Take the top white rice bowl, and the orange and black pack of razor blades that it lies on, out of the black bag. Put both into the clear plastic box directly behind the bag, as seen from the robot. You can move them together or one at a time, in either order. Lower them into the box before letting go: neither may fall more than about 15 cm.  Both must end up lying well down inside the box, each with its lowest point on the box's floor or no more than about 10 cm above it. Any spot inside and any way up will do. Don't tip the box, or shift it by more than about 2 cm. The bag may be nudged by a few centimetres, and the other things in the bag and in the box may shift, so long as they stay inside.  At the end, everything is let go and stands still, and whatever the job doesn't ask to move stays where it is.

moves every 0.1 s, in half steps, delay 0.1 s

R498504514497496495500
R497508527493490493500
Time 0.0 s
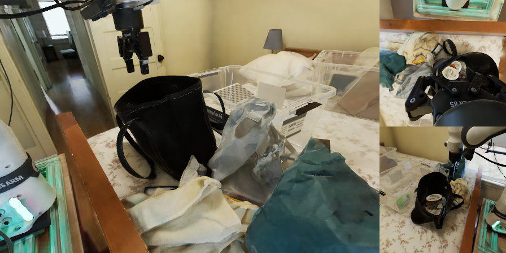C530 R463543394505599488435513575087e367450330

R494518553484482484500
R491524575478476476500
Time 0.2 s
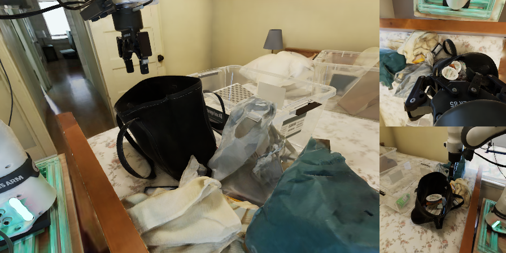C530 R462544397508599485433516572087e368450331

R489532599474470470500
R488536611470464468500
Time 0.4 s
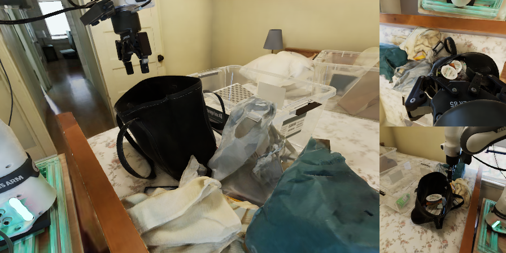C530 R461546403516597479429526566087e369450334

R491536619470462468500
R494534624470462468500
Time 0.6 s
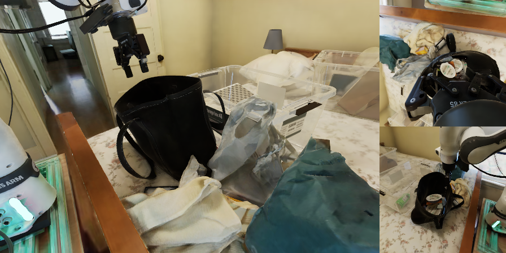C530 R459549410527592473425538555087e372449338

R500542625470464468500
R506552626470464468500
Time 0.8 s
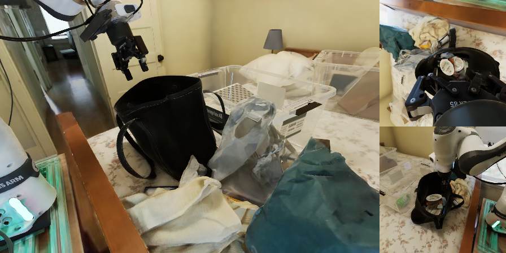C530 R457551419539587469424549543087e376449343

R521580603474470474500
R535604578478476479500
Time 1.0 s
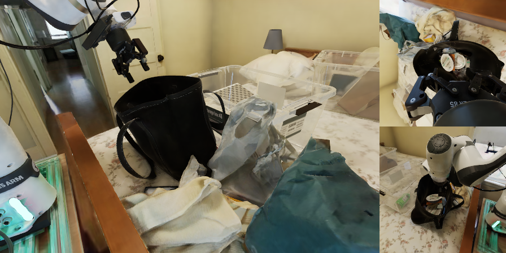C530 R457556427550581468425559531087e382449350

R551618535485486489500
R560624509491494494500
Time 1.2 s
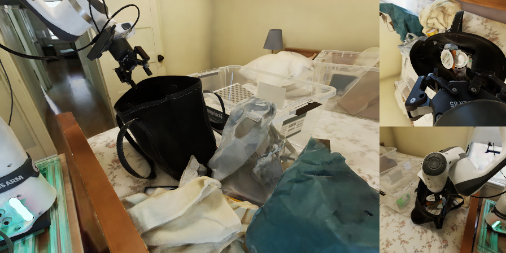C530 R460565430556576467427564524087e390450356

R564622494
R566618485
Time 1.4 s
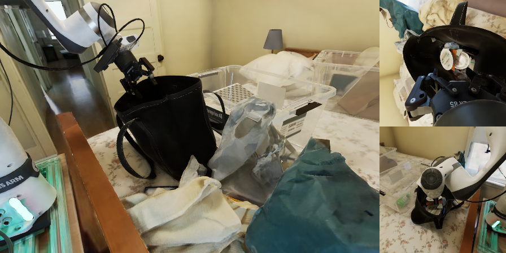C530 R464574429557575465427565521087e397452361

R563612482
R561608482
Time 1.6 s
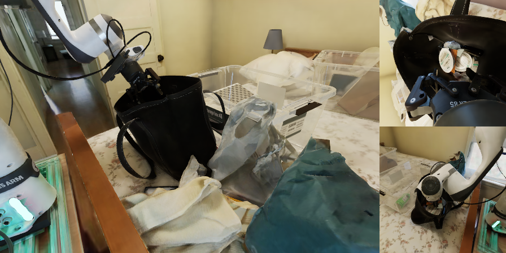C530 R469583426557575465427565521087e404454365

R548588488
R538570495
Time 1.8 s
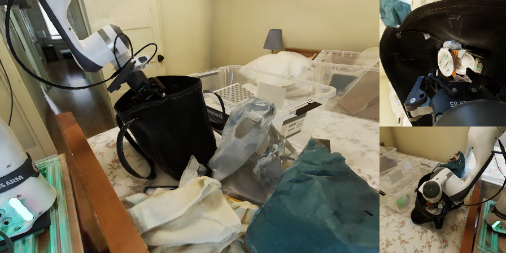C530 R472590424556575465427565521087e409456367

R525540504
R517518510
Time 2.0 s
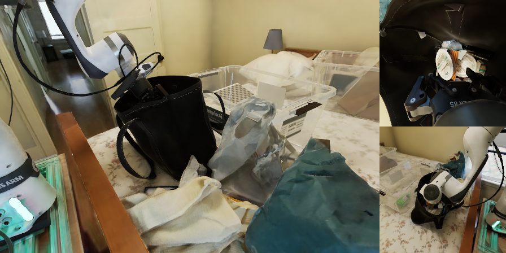C530 R474595423556575464427565521087e412458369

R512504514
R511498512
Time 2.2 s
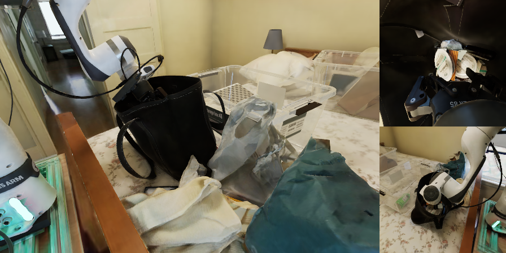C530 R474596423556575464427564522087e413459369

R510498510
R507500507
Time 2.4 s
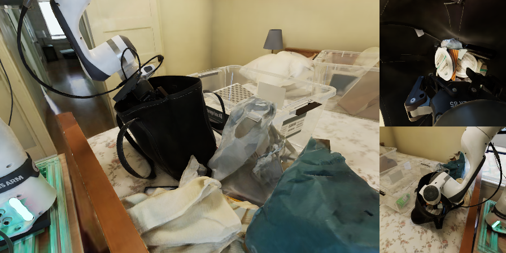C530 R475595424556575465427565522087e413459369

R505502504
R503502500
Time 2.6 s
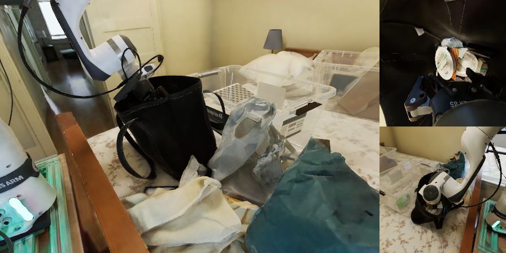C530 R475595424556575466427565522087e413459369

hold
hold
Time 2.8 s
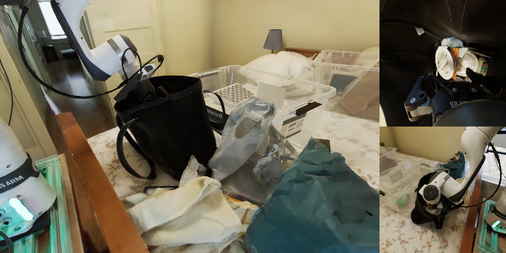C530 R476595424556575466427565523087e413459369

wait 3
R509512496
R519522492
R531536485
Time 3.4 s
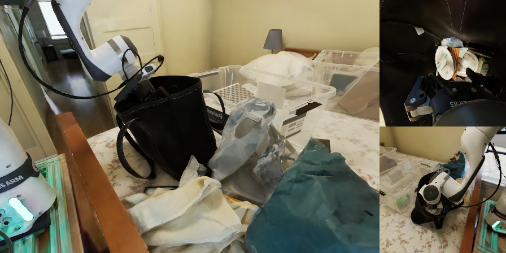C530 R477596424557575466427565522087e414459370

R536546482500498503500
R536548482
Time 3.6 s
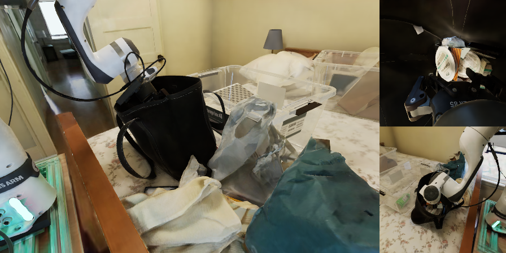C530 R479599422557575466427565522087e416460370

R533546484
R528542488
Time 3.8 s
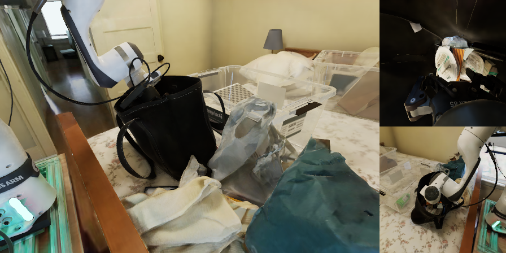C530 R482603420556575466427564521087e419462371

R525538490
R520530493
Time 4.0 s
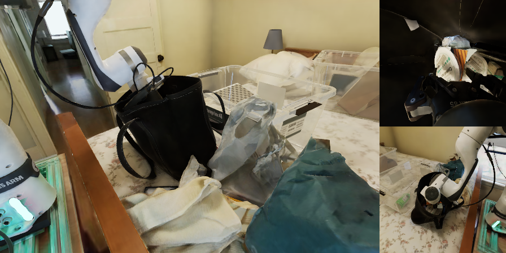C530 R484606419556576466426564521087e421464372

R515524494
R510516498500500500482
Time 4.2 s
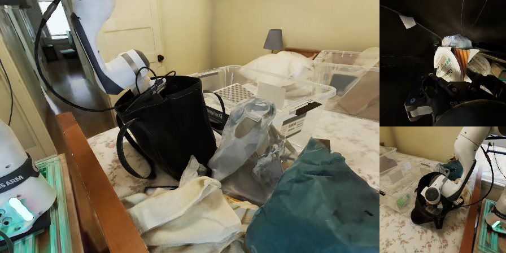C530 R485608418556576466426564521087e423465373

R507508500502500499482
R504504502502500499460
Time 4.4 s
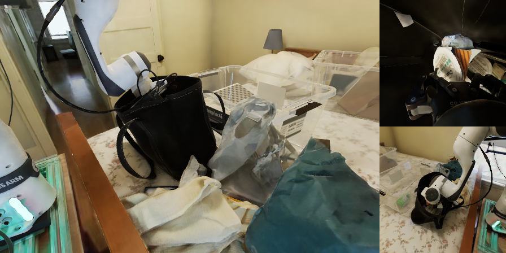C530 R486609418556576466426564521074e424465373

R504504499500500500460
R503504498500500500460
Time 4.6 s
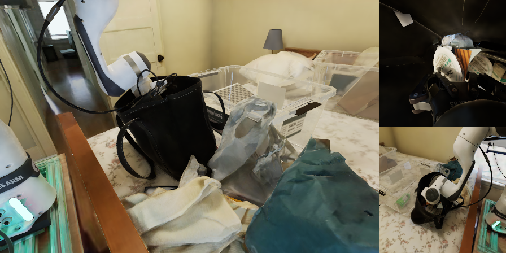C530 R486608419557575467427564522064e424465373

R503504498500500500460
R502490499500500500460
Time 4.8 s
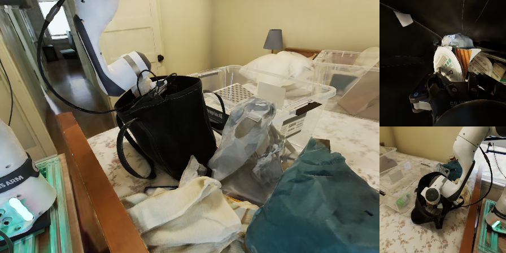C530 R486608419557575467427565522063e424465373

R499474498500500500460
R491448504
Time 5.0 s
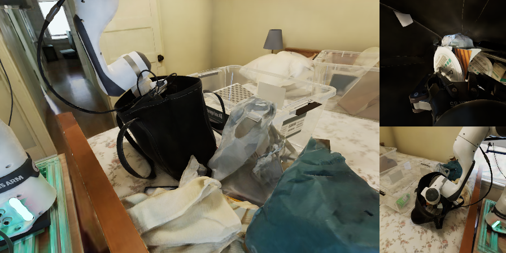C530 R486608419557575467427565522063e423465373

R482422505
R464394511
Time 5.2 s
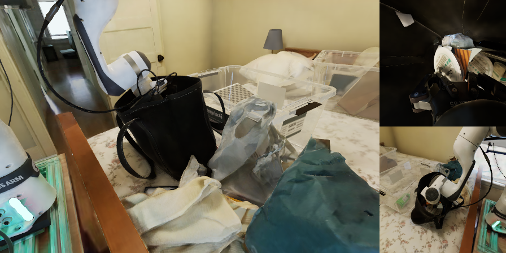C530 R486606419556576467427564523060e422464372

R446372514498498501460
R434362510496498501460
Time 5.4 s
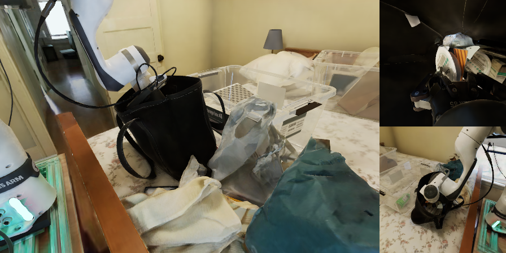C530 R484601423555577468426563524056e419461370

R431356502493498497460
R441372490492498496460
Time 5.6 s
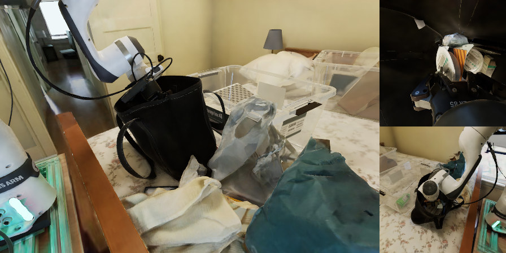C530 R479593426555578469425562525055e413458368

R451390483492498496460
R467422477490500497490
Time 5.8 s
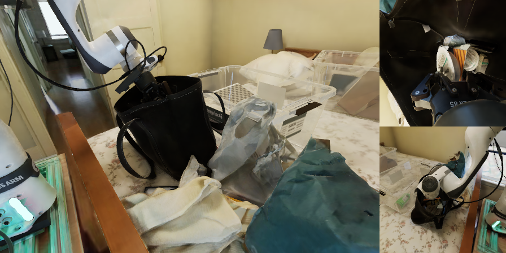C530 R476585427555578470426562524055e408455365

R478448472490500497490
R485466472490500497490
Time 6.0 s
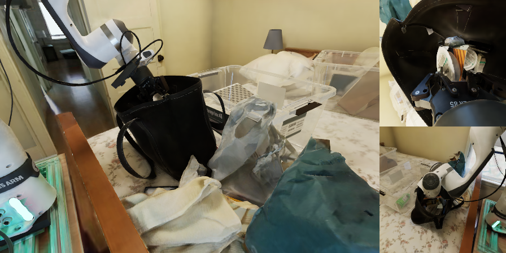C530 R475582427556577470426563524055e405454363

R489474474490500500490
R488474476492500499490
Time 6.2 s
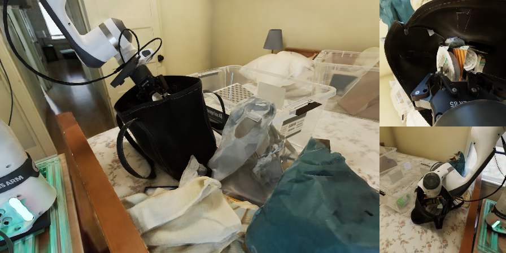C530 R474583427556577470426563524055e404454363

R491472480492500499490
R491472484493500497490
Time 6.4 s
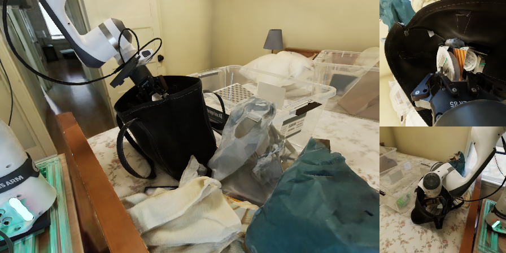C530 R474582425555577468426563523054e404453363

R492476489
R495486493
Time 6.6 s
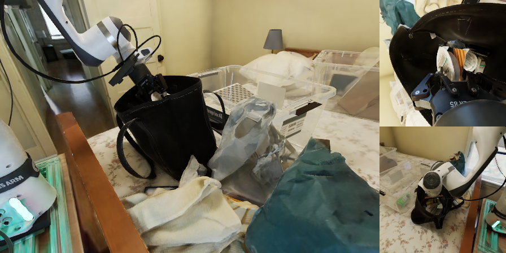C530 R474580424556576467426564522054e402453362

R498494497
hold
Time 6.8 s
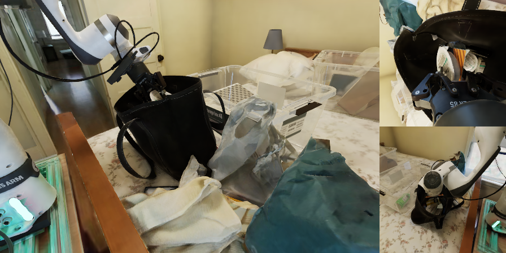C530 R473578424557575467427564522054e401452361

R500506500
R501506502
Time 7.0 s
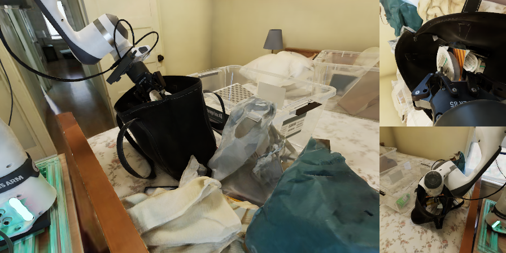C530 R473578424557575467427565521054e401452361

R502504503
R502504503
R502504503
R502504503
R502504503
R502504503
R502504503
R502504503
R502504503
R502502503
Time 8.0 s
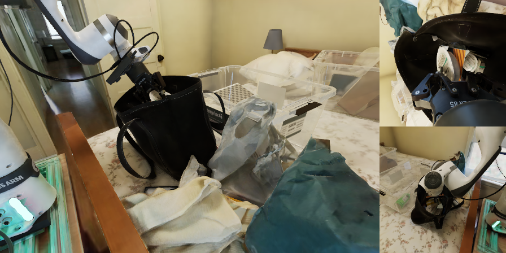C530 R473579423556575467426564521054e401452361

R503502505
R504500502
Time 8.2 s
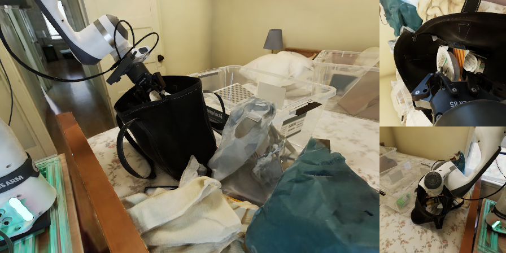C530 R473579424556576467426564521054e401452361

hold
hold
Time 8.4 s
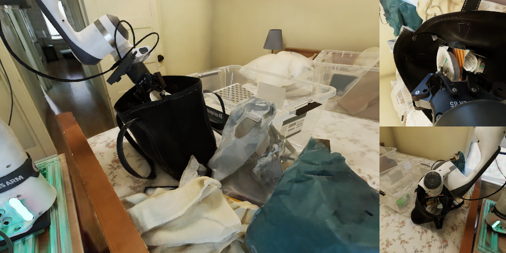C530 R473579424556576467426564522054e401452361

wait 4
R493480505
R487460509
R475418517
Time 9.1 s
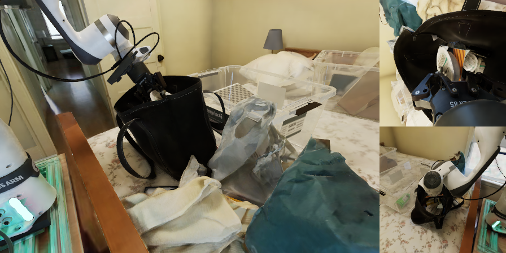C530 R473578424556576467426564523054e401452361

R463382521
R457344523
